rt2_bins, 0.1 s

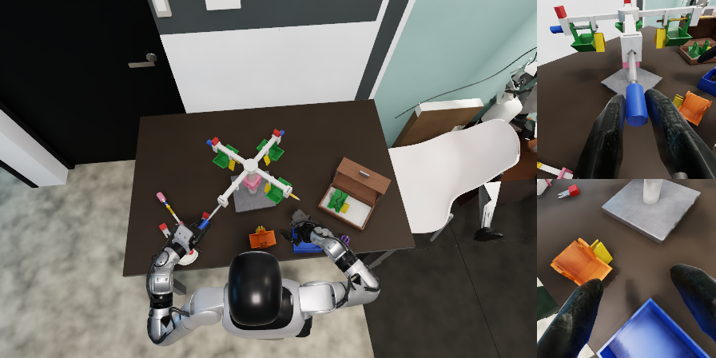R 276 -101 92, 50 58 -64, 79 -62 6, 65. L 253 182 193, 76 -59 -27, -61 -79 -1, 16. Camera -102 -7 1198, 45 -2 -89, -4 -100 1

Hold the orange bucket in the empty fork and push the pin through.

0 125 133 124 127 130 153 18 128 128 128 128 128 128 255
